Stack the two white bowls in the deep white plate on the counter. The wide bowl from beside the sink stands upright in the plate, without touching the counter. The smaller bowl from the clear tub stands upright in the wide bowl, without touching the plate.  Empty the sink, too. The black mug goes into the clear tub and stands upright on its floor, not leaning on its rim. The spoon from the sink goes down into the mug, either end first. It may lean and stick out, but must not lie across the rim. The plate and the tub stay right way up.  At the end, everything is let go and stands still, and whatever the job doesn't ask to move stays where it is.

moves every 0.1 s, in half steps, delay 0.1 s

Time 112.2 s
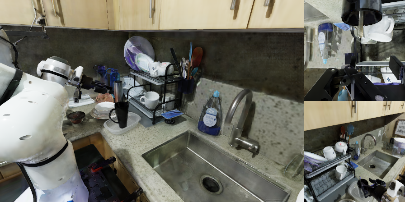C524 R445577453585541531466499594054e370492332

R504496485496506502521
R502496486496506502512
R501496490
R499496494
hold
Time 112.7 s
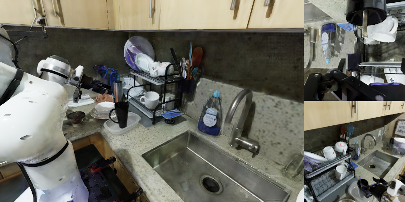C524 R446577452586542529468500595084e372490332

hold
R498498504
R498496504
R498496504
R500496504
R500496504
R500496504
R500496504
hold
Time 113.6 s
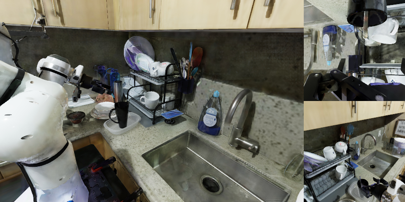C524 R446577451585544528469501595084e373489332

hold
hold
hold
hold
hold
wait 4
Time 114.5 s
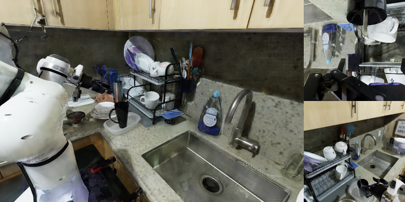C524 R446576451586543528468501595084e373489332

hold
hold
hold
hold
hold
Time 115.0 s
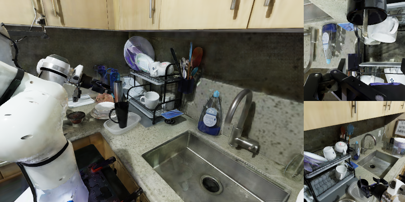C524 R446576451586543528468501595084e373489332

done
